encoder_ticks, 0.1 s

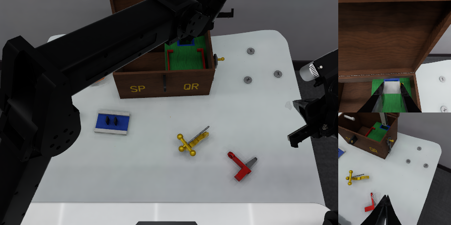R joints 4 40 36 -42 -16 -17, 229 -242 224, 64 32 -70, 44 -90 0, 0. L joints -43 136 122 -33 -30 -32, 491 -69 185, 74 -6 -67, -5 -100 4, 22. Camera 5 2 691, 43 -2 -90, -5 -100 0
2097,2504,2462,1575,1866,1860,0,1554,3593,3436,1667,1704,1687,22

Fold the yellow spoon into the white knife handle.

2097,2507,2459,1582,1877,1864,0,1553,3634,3508,1601,1684,1664,10
